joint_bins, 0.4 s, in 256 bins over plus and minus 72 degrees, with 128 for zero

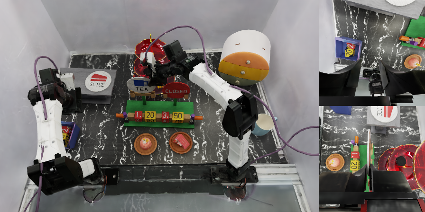R joints 36 110 105 -38 -40 -36, 352 60 225, 8 84 -54, 100 -5 7, 4. L joints 18 69 73 -68 4 8, 230 368 204, 44 7 -89, 14 -99 0, 45. Camera -189 3 940, 51 1 -86, -1 -100 -2

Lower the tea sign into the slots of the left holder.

128 129 127 129 128 128 0 128 128 128 128 128 128 122
